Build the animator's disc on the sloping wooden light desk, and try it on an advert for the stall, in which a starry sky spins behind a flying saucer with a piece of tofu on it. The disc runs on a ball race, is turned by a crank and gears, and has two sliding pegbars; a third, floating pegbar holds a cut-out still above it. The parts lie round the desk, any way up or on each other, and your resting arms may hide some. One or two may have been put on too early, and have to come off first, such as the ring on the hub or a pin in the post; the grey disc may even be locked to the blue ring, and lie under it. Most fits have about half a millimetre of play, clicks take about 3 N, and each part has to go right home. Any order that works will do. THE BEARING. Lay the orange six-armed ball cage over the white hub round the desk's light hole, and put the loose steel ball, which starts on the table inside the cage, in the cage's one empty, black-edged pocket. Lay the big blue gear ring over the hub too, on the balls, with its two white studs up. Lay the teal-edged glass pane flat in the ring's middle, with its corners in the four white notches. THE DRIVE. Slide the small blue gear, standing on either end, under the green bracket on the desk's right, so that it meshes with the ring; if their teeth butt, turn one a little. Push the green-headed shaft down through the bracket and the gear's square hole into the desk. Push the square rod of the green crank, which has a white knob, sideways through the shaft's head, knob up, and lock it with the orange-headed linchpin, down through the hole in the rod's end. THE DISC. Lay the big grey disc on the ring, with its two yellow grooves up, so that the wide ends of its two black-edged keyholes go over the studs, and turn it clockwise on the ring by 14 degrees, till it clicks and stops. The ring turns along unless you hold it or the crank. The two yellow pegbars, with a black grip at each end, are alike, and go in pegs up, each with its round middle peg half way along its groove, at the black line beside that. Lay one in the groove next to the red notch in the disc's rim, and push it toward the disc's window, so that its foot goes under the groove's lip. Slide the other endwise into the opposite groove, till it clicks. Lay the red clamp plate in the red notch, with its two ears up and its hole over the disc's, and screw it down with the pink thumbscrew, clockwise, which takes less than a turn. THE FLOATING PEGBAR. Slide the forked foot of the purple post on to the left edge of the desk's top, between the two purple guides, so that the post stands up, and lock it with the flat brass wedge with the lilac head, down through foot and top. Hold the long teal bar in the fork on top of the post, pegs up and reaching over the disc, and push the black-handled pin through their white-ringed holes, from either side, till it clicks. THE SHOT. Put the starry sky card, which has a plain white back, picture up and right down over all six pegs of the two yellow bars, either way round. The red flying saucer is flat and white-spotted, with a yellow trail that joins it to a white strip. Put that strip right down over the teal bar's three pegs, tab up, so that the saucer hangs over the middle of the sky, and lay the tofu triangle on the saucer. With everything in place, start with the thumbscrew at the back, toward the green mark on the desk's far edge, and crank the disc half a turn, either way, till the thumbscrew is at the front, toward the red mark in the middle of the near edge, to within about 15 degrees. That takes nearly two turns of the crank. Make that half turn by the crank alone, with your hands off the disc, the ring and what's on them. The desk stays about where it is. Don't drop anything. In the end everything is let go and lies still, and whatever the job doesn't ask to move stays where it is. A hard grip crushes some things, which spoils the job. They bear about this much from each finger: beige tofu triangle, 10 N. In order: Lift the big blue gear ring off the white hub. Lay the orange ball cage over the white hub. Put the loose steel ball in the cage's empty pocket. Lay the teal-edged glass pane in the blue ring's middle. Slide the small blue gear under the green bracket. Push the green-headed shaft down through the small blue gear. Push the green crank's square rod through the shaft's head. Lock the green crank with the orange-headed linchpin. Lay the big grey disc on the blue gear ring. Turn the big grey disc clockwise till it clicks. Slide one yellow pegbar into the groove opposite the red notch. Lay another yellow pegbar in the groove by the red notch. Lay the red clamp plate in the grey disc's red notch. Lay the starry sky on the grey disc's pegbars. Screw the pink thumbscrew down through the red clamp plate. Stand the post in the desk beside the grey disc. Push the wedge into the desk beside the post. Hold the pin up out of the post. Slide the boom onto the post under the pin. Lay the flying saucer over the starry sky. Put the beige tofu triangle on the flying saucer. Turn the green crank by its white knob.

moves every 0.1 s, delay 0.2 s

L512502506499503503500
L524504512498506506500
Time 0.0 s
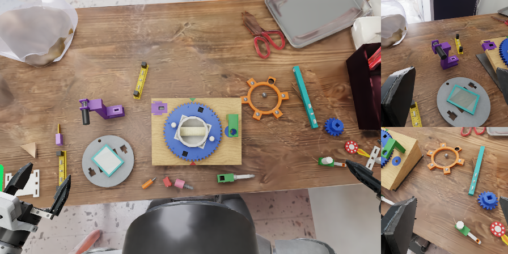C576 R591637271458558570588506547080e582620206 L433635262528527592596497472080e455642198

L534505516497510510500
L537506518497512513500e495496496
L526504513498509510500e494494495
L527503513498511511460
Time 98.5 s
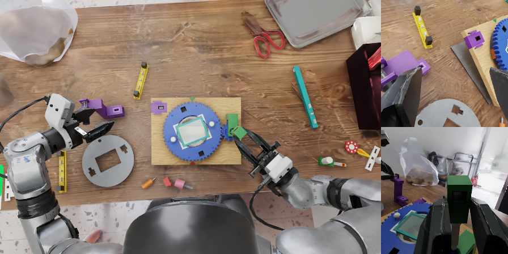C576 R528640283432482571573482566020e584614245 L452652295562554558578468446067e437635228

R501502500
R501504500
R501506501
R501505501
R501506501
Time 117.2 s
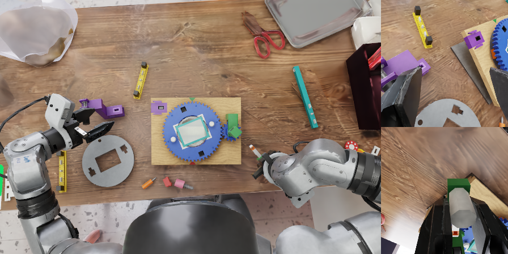C576 R544657269497598521427512433019e584593248 L452652295562554558578468446067e437635228

R494497509502498500490
R493498507
R493498507
R494498507
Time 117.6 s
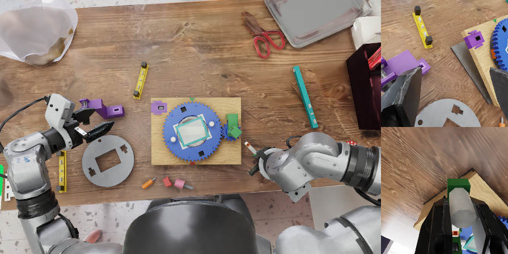C576 R542657271497598522429513431019e582594251 L452652295562554558578468446067e437635228

R494497507
R495497506
R496497504
R498498503
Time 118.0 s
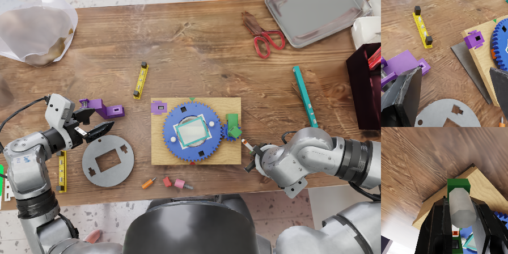C576 R541657273497598521429513431019e581595253 L452652295562554558578468446067e437635228

R498498502
R498497502
R498497503
R498498503
R498498503
R499499502
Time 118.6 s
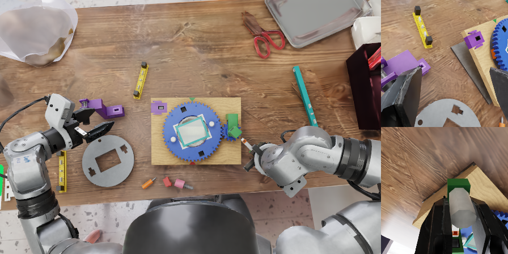C576 R541657273497598522429513431019e581595254 L452652295562554558578468446067e437635228

hold
hold
hold
hold
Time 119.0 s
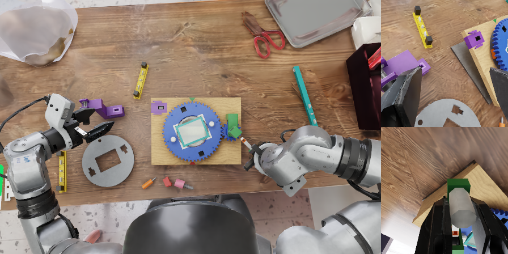C576 R540656274497597522430513430019e581595254 L452652295562554558578468446067e437635228

R499499502
R497499504501499499490
R496498504
R497499501
R500501498
R500501498
R500501498
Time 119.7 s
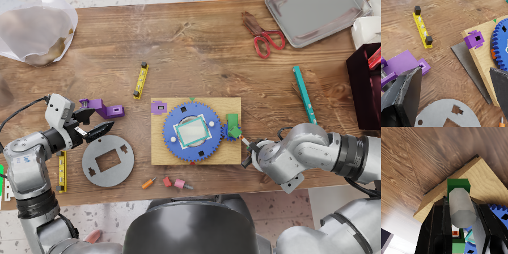C576 R539656275497597524431515430019e580595255 L452652295562554558578468446067e437635228

R500501498
R500501498
hold
hold
hold
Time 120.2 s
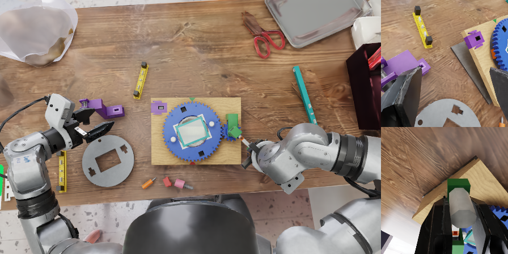C576 R539656275497597523431515430019e580595255 L452652295562554558578468446067e437635228

R499500501
R498499503
R497499503
R497499503
R497499504
R496499505
R496499505
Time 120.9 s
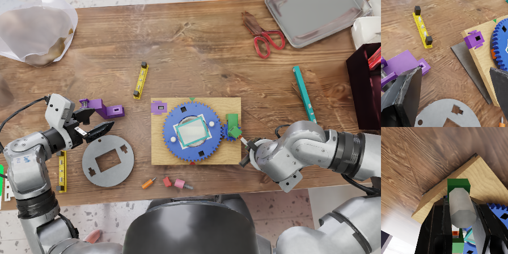C576 R538656276497597523431515429019e579595257 L452652295562554558578468446067e437635228

R496499504
R496499504
R496499504
R496499505
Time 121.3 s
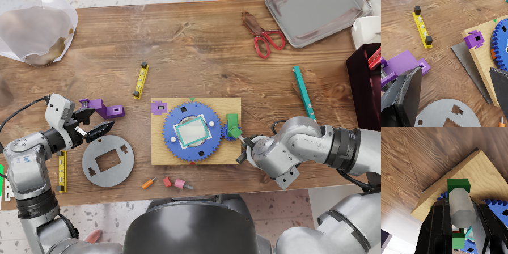C576 R536655278497597523431515429019e577595258 L452652295562554558578468446067e437635228

R495499505
R496499505
R496499505
R496499505
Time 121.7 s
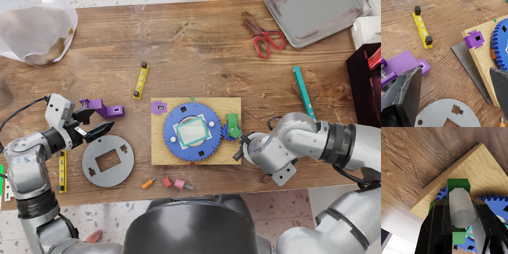C576 R535655279497597523431515429019e576596260 L452652295562554558578468446067e437635228

R495499505
R500500500
R500500500
hold
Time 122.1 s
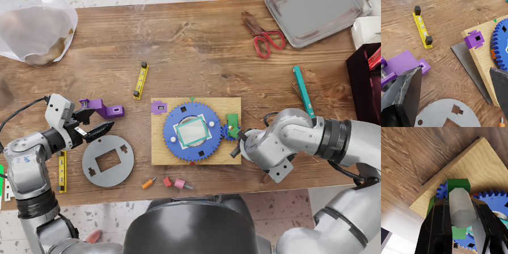C576 R533654280497597523431515429019e575596261 L452652295562554558578468446067e437635228

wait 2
R500499499
hold
R500499500
R500499501
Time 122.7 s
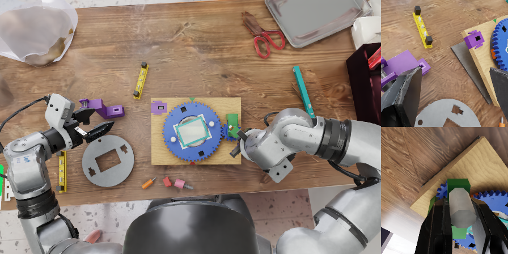C576 R534654280497597523430515430019e575596261 L452652295562554558578468446067e437635228

R499498502
R498498503
R497498503
R497499503
R497499503
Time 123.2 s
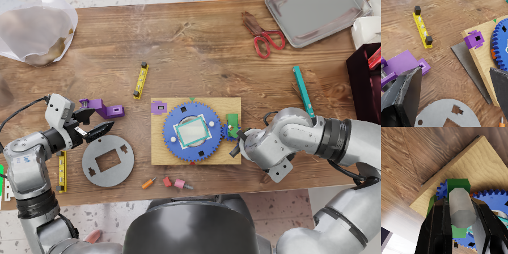C576 R533654281497597523431515430019e574595262 L452652295562554558578468446067e437635228

R497499503
R498499502
hold
hold
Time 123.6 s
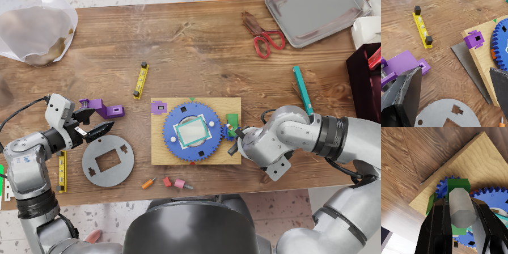C576 R532654281497597523431515430019e574595262 L452652295562554558578468446067e437635228

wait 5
R499499501499500500514
R499499501499500501513
R500500500500500501510
R502501499
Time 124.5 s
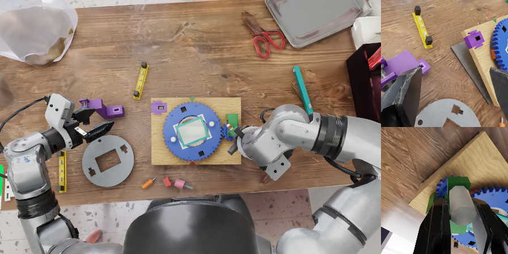C576 R531654282497597523431514430030e573595263 L452652295562554558578468446067e437635228

R502501500
hold
hold
hold
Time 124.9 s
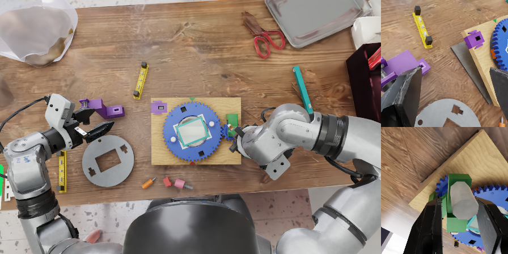C576 R532654282497597522430514430030e574595263 L452652295562554558578468446067e437635228

hold
hold
R499487498 L504504490501500501500
R498474495 L507508480502501501500
R488469492496501504500 L511508471504503503500
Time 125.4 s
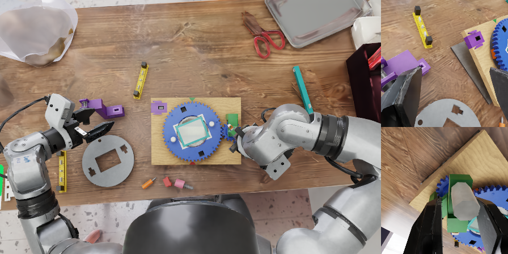C576 R532653282497597524430515430030e573594262 L453653294562554557578468447067e438636226

R480474489492502509500 L512506468506505504500
R476478490491503511500 L513505468507506504500
R474482492491505513500 L513505468508507505464
R472485492491505514500 L513506467509509506464
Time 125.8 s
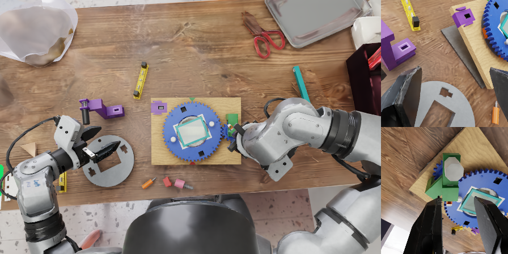C576 R527642280491598520429507430030e573589262 L457658281562555556577472443067e441638214

R473488493491505514500 L512506468508509507479
R473487494491505514500 L512508468509509507500
R472487494491506514500 L513510467509509507500
R473486495492506513500 L513511467508509507500
